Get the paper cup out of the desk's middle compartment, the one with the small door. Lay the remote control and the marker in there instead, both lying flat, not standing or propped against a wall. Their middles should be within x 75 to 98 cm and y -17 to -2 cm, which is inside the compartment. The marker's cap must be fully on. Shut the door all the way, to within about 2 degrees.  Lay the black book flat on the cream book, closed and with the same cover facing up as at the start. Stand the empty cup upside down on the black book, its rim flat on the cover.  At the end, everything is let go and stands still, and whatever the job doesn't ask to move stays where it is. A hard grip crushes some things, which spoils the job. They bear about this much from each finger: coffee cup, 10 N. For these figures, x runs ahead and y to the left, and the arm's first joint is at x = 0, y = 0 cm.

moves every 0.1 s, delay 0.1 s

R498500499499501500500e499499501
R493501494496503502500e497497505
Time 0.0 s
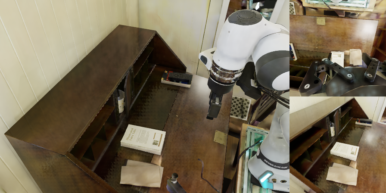C542 R557637388499599513471512405089e676576367

R485502488492506503500e493494510
R474503479486510506500e488490518
R463504472480514507500e481486525
R454503466474519507500e474482530
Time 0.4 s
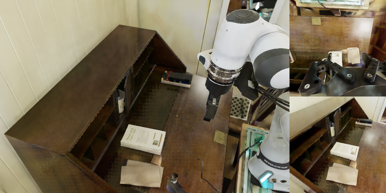C542 R553638385496600506465504406089e674575370

R446503463470525506500e466480534
R438501463467530504500e458479536
R431501465465536500500e450479536
R425503470463541497500e443480535
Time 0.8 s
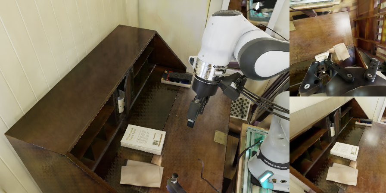C542 R538639375486597479444475421089e667570378

R419507478463546493500e436482532
R415513487463551489500e431485528
R413521498464555485500e427489522
R413531510466558482500e424493514
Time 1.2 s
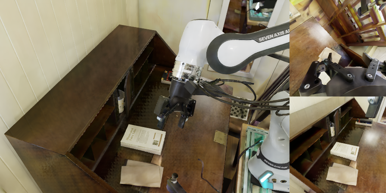C542 R516642369474584453416456469089e651566388

R414540523469561479500e423497507
R419549536472563478500e423502499
R425556547475565478500e424506491
R434559558478566479500e428509484
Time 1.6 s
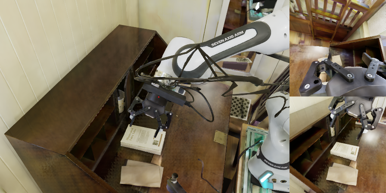C542 R494655376457574449411475538089e631565391

R444560566481566481500e432513478
R455556573484565484500e437515474
R466549578487564487500e443518469
R475539580490563491500e449519464
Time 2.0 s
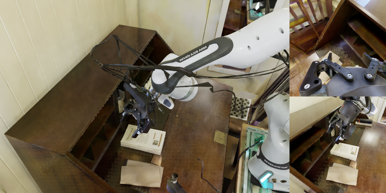C542 R480674396443576468452502588089e613567386

R482527579494560495500e455520459
R488516573497554499500e461521459
R493506567499549502500e467521460
R496498559500544505500e473520462
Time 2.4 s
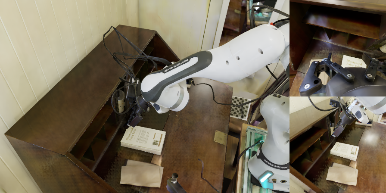C542 R478683416439579495504510599089e602571378

R498492550501538506500e478518466
R499488541501531507500e483516470
R499487531501524507500e487513476
R498488521501517506500e491510482
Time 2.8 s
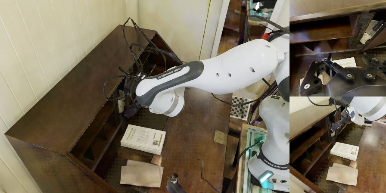C542 R479683433439576521545511589089e595576369

R497490513501510504500e494506489
R496492507501506503500
R496493504500504502500
R497493503500503502500
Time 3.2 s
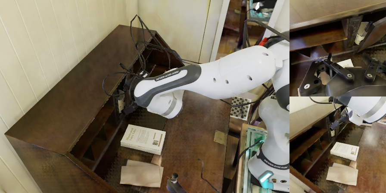C542 R480682437439575528552511584089e593578365

R497493503500503502500
R497494502
R498496501
hold
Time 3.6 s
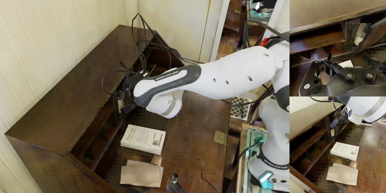C542 R479681437439574529554512583089e593578365

hold
hold
hold
R504503514504504501500
R508505529507508501500
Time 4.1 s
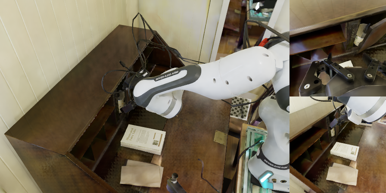C542 R479680438439573530555512582089e593579364

R511507540510510501500
R509508548512511501500
R507508553513511501500
R503507547513509501500
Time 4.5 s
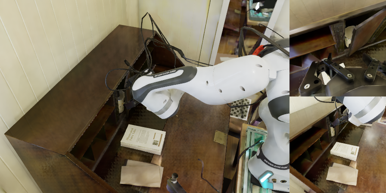C542 R483682448442570542565509576089e588584360

R496507544511507500500
R490507542509505500500
R482506539506503500500
R477504537503501500500
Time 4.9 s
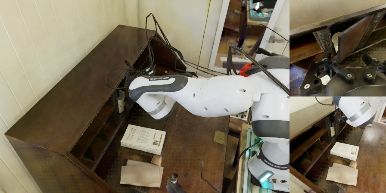C542 R485683458445565553571501571089e581592355

R473505534
R472504531
R485503522
R498503513
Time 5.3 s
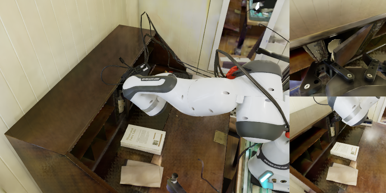C542 R479683468447562557572499569089e574598359

R518504505499497500500
R532504501499495500500
R532504500500495500500
R539504504501493500500
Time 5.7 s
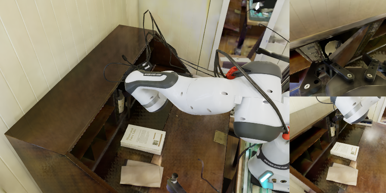C542 R482683472445562557572500570089e574599358

R543505507501490500500
R546506510501488500500
R547507518502484501500
R545507524502481501500
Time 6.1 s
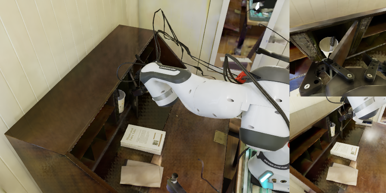C542 R492682474440560553566500575089e577598352

R536507522501484501500
R532506528502482502500
R528505531502479504500
R521505526501482503500
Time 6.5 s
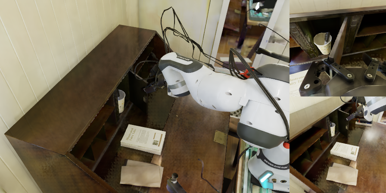C542 R502683481431558542552500585089e577597354

R521505532501481504500
R517505534501478504500
R512504524500482503500
R509504530500480504500
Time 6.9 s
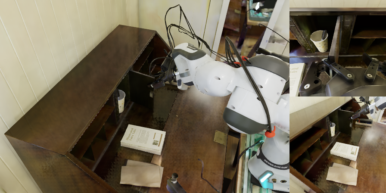C542 R508684491422555530536499593089e573597365

R503504532500477505500
R499504523500481504500
R501503531500480505500
R501504534500478506500
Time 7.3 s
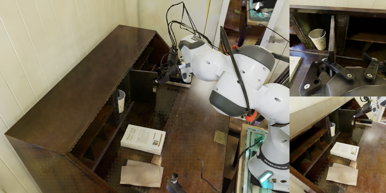C542 R511685499417552518521500598089e570598380

R500504525500482504500
R515509523500484504500
R527513516500485503500
R528514508500487503500
